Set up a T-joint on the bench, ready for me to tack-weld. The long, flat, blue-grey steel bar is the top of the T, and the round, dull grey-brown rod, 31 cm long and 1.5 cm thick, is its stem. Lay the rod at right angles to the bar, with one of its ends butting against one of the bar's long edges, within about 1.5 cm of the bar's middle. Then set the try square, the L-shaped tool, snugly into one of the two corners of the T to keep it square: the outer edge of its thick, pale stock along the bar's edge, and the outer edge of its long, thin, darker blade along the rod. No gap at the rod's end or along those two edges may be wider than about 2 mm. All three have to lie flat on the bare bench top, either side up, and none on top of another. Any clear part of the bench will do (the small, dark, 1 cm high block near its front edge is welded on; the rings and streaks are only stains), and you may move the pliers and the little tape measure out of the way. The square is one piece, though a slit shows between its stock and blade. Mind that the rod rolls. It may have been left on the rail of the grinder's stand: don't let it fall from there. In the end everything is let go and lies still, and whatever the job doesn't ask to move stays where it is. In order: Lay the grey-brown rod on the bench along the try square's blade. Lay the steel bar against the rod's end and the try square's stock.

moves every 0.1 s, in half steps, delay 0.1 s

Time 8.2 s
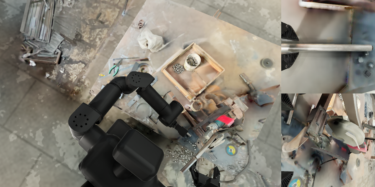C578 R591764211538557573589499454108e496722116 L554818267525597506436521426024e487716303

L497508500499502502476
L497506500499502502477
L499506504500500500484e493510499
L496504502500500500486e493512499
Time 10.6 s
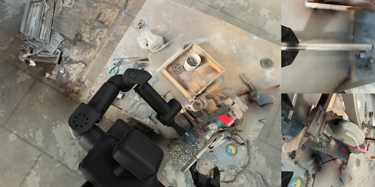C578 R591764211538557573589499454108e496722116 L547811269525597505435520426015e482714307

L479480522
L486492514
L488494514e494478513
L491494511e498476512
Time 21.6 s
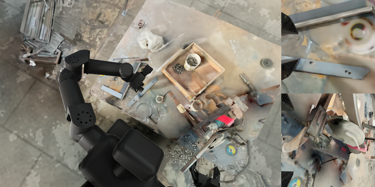C578 R591764211538557573589499454108e496722116 L494804321497600508578508438051e419710319

L515492482494508498500
L515494482494508498500
L514494483496506499500
L513494485496506499500
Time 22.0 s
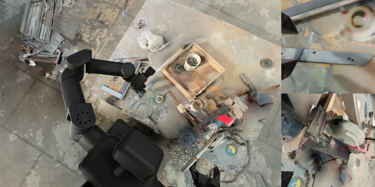C578 R591764211538557573589499454108e496722116 L497803316499600504574503433051e422711319

L509496489
L509496492498504499500
L508496491497504497500
L508496491
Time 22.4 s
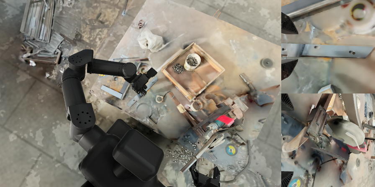C578 R591764211538557573589499454108e496722116 L499802314500600502572502431051e423711320

L506498492497502500500
L505498494e509490505
Le506490505
hold
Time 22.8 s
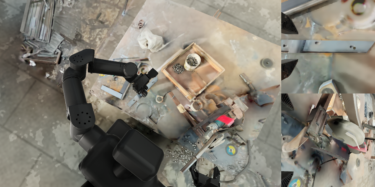C578 R591764211538557573589499454108e496722116 L500802313500600500571500430051e424710320

hold
hold
L500530500
L502554501
L496554499499502502500
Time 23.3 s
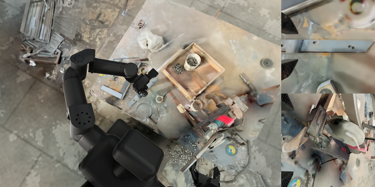C578 R591764211538557573589499454108e496722116 L501805313501600500571500430051e425711320

L496544499
L497538500
L497534497
L497528497
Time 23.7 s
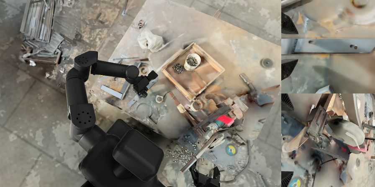C578 R591764211538557573589499454108e496722116 L501813313501600500571500429051e427714319

L497524500
L497520500
L497512500
L498510499
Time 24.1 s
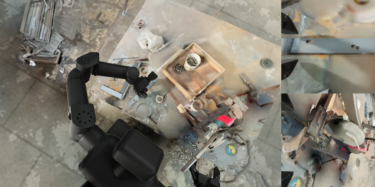C578 R591764211538557573589499454108e496722116 L501818313500600500571500429051e429716319

L498512499
L498514499
L497514500
L497512500
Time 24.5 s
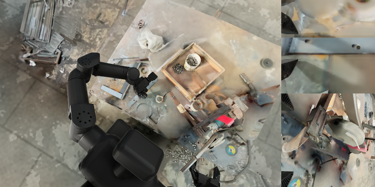C578 R591764211538557573589499454108e496722116 L501819313500600500571500429052e429716319

L497508497500500500460e497512495
L498504499500500500460
L498500499500500500460
L498500499500500500465
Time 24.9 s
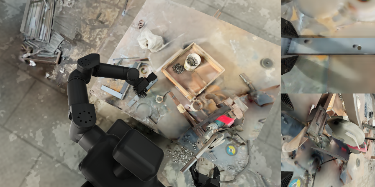C578 R591764211538557573589499454108e496722116 L500820313500600500571500429036e429718318

L498500499500500500465
L500500500500500500465
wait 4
L497470497
L495442496
L497442497501492498490
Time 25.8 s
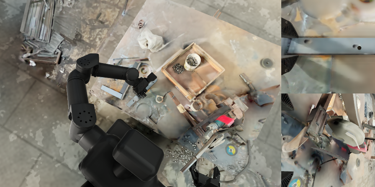C578 R591764211538557573589499454108e496722116 L499816312499600499571500429036e427717318

L496458499501484498490
L487478494500472500490
L485486493501464498490
L481492489501462498490
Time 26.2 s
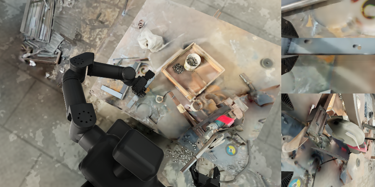C578 R591764211538557573589499454108e496722116 L497810311500600500583500444036e421714318

L480492486500462500490
L479496485500460500490
L477498484498460499490
L474498484498462499490
